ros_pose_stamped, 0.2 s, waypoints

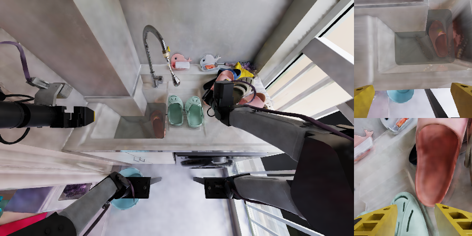R 432 -188 128, 83 -8 -55, -34 -86 -38, 43. L 232 357 249, 49 -1 -87, -1 -100 1, 94. Camera 53 -1 556, 49 0 -87, 0 -100 0
right_pose: {position: {x: 0.4317, y: -0.1882, z: 0.1279}, orientation: {x: -0.845, y: 0.251, z: -0.463, w: 0.090}}
right_gripper: {position: 0.0431}
left_pose: {position: {x: 0.2319, y: 0.3567, z: 0.2488}, orientation: {x: 0.967, y: -0.003, z: 0.255, w: 0.005}}
left_gripper: {position: 0.0938}

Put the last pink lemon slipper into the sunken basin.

right_pose: {position: {x: 0.4699, y: -0.2242, z: 0.1611}, orientation: {x: -0.787, y: 0.315, z: -0.523, w: 0.085}}
right_gripper: {position: 0.0441}
left_pose: {position: {x: 0.2325, y: 0.3565, z: 0.2495}, orientation: {x: 0.968, y: 0.000, z: 0.253, w: 0.003}}
left_gripper: {position: 0.0940}
